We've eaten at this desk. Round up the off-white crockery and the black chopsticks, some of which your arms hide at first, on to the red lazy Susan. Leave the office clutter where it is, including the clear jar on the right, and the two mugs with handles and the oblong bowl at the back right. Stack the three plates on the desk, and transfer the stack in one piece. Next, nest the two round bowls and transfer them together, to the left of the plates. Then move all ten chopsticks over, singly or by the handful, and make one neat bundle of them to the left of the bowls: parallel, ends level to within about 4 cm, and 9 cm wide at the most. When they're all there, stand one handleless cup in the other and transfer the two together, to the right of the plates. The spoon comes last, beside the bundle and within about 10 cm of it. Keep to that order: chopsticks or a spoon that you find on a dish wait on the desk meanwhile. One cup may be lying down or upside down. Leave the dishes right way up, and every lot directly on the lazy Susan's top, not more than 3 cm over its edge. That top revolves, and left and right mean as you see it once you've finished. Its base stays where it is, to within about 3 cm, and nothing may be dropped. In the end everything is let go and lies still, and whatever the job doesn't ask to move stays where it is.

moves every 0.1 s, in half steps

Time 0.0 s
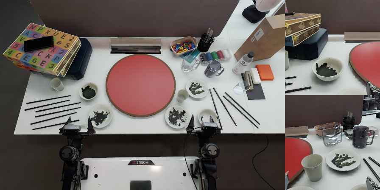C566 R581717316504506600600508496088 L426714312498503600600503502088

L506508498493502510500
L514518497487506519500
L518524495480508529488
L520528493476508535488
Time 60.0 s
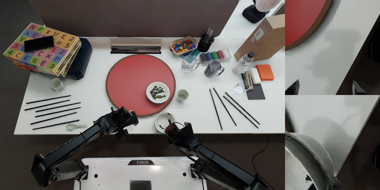C566 R540739301483587546530549418012 L476726308506595531538526411057

R482478535 L469506508504474496500
R471470548 L457508512506464496500
R467468552 L453508515508458494500
R467468554 L451508515508456494500
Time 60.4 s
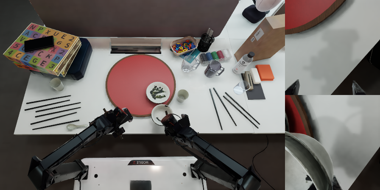C566 R534733311484587547529550418012 L468729310500594534557528423057

R467468554 L449508517508454494500
R469472552498496500490 L449508517508454494500
R469474550 L449508515508454494500
R467482552 L451508515508456494500
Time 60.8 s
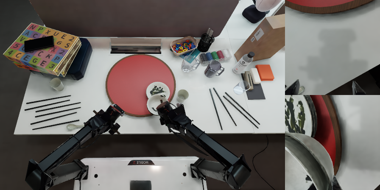C566 R528727323484586548528550418012 L458731312492592537577529443057

R465490556 L451508515508456494500
R465496558498496500490 L449508515510454495500
R465498558 L449506515510454495500
R463500558 L449508515508454496500
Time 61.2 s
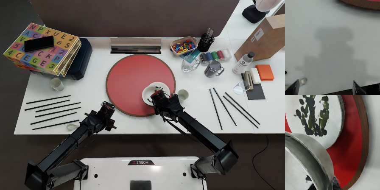C566 R522726335484587547529550418012 L448733314484591538590529468057

R463500560 L449508515508454496500
R463500560 L447510515508454496500
R465502560500498502490 L447510515510456497500
R465502558 L447510515510456497500
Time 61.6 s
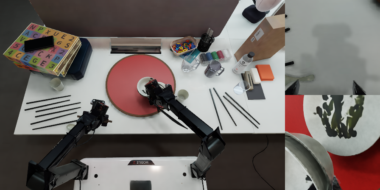C566 R515726349484586548529551419012 L439735317476590537596527496057

R463502558 L447510515508456496500
R463504558 L449510515508454496500
R465510556 L449510513508454496500
R467520554 L447508513510454497500
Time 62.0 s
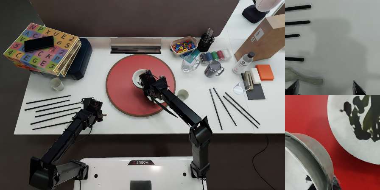C566 R508728362484586549528551419012 L430738319468589532594525524057

R467528552 L447508515510456497500
R467532548 L447508515508456496500
R469532546 L449508515508456496500
R474528537 L447506515510454499500
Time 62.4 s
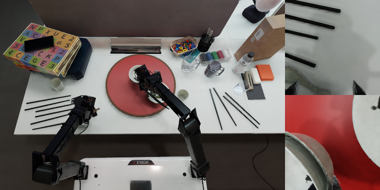C566 R502735372484586548528551419012 L420740321462589526584521550057

R478524529 L447506515510454499500
R487524513 L447506513510454499500
R492526504 L447508513508456498500
R494524500 L447508513508456498500
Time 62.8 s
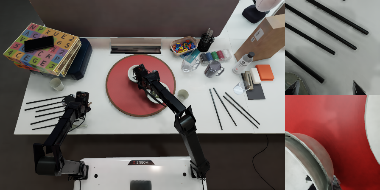C566 R501740376484587547529550418012 L411742324458589519567516573057

R494524500 L447508513508456498500
R496514498 L447508511508454498500
R494504498 L447508511508454498500
R494496498502496502514 L447508509508456498500
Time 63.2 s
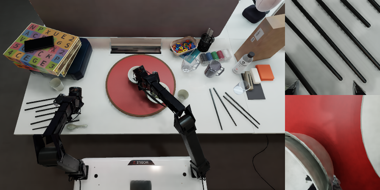C566 R501743376484587548529550418013 L402745327456589511544511589057

R494496498502496502514 L448508507508456498500
R496496496500496502511 L450508507506456498500
R501500488 L452508507506456496500
R503490482 L456508504504460496500
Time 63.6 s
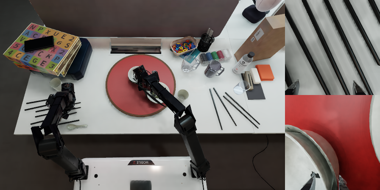C566 R500741376483586549529552420025 L392747330455589503518506598057

R505480476 L460508502504462496500
R508468472 L468508502504468496500
R508462470 L474506503504472496500
R512452469 L478504501502476498500
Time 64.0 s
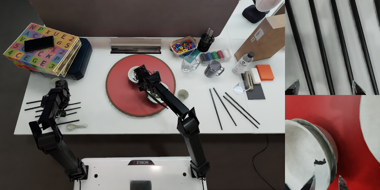C566 R501735373482585549530552420025 L386748331457590498500502600057

R516444467 L480504501502478498500
R518438467 L484504497500484498500
R518440469 L488502497500488498500
R516448473 L492502498500490498500
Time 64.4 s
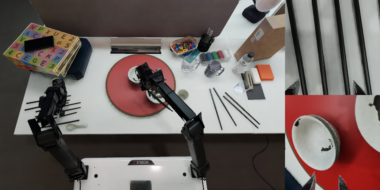C566 R504721367482585549530552420025 L383749332458591495489501599057

R511472481 L496500498500492500500
R509478484 L496500496498494500500
R509478484 L494500496498494500500
R509474486 L494500496498494500500
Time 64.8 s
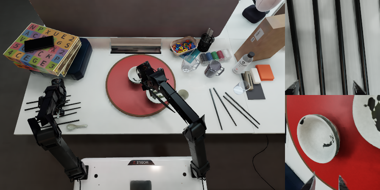C566 R505716365482586548530552420025 L382749332459591494486500599057

R507478488 L494500496
R507486488 L496500496498496500500
R505490490 L496498496498496500500
R504494494 L494500498500492498500
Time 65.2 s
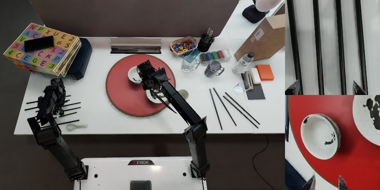C566 R506713364482586548530551420025 L381749333459591493484500599057

R502498494 L490500497500488498500
R502502496 L488502497500488498500
R502502496 L490502497500488498500
R502502496 L494500496500492500500
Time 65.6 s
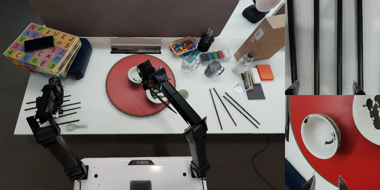C566 R506712364482586548530551420025 L379750333460591492477499597057

R502502496 L498500496
L500500496
L500498496
L500498496
L500498496
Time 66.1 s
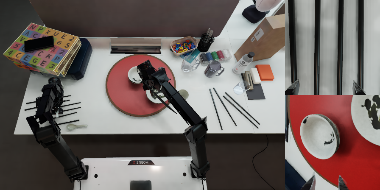C566 R506712363482586548530551419025 L379750333460591491476499597057

L500498496
hold
hold
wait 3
L500510502
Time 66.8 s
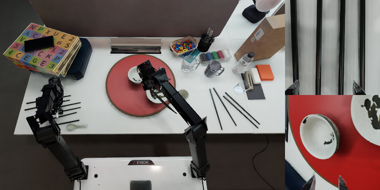C566 R506712363483586548530551419025 L379750333460591491476499597057

L498522504
L498532504
L496534504
L496528504
